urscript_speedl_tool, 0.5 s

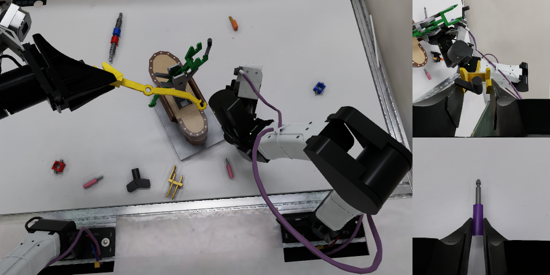R 90 752 396, 17 35 92, 98 -1 -18, 13. L -170 439 256, 78 23 58, 38 -91 -15, 35. Camera 804, -1 94 33, 100 1 0

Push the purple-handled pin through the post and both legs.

speedl(in_tool([-0.009, 0.008, -0.002, 0.00, -0.01, -0.01]), a=5) # right
rq_move(255) # right
speedl(in_tool([0.000, 0.000, 0.000, 0.00, 0.00, 0.00]), a=5) # left
rq_move(255) # left
